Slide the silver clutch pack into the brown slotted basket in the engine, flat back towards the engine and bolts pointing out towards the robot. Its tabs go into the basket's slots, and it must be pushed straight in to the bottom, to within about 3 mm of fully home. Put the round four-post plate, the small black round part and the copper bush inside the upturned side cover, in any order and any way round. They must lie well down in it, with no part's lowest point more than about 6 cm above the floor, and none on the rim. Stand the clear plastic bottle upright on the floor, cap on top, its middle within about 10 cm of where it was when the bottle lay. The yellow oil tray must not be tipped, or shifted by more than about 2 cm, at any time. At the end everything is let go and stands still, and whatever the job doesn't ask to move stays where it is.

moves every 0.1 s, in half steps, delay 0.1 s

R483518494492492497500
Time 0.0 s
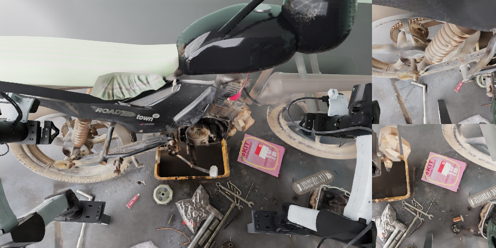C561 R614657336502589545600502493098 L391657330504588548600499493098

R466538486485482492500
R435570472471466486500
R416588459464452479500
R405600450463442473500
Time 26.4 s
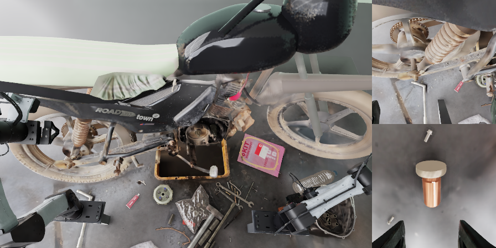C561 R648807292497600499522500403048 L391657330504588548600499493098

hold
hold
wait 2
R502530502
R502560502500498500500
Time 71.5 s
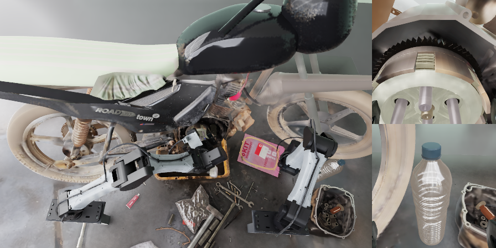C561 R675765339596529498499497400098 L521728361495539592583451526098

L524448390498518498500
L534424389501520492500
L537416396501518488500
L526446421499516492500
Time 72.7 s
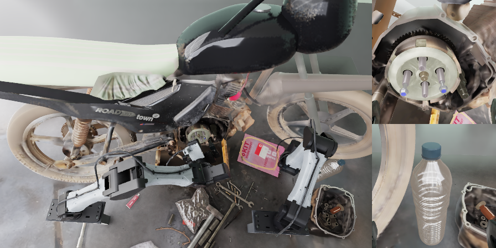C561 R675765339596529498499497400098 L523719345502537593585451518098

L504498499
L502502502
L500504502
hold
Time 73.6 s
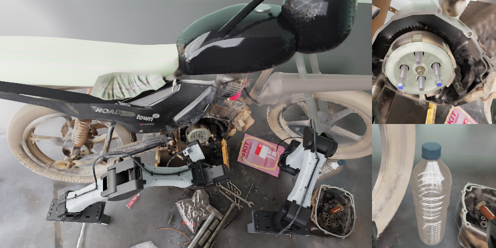C561 R675765339596529498499497400098 L524718343504539592585450517098

hold
hold
hold
hold
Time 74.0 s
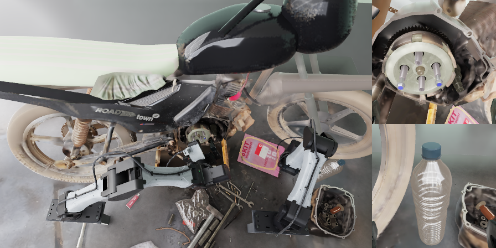C561 R675765339596529498499497400098 L524718343504539592585450517098

hold
hold
hold
hold
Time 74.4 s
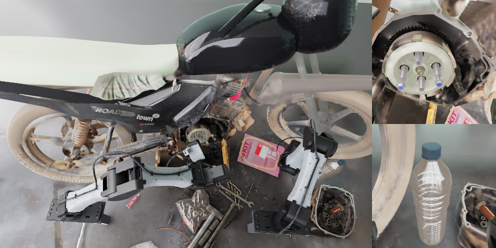C561 R675765339596529498499497400098 L524718343504539592585450517098

done
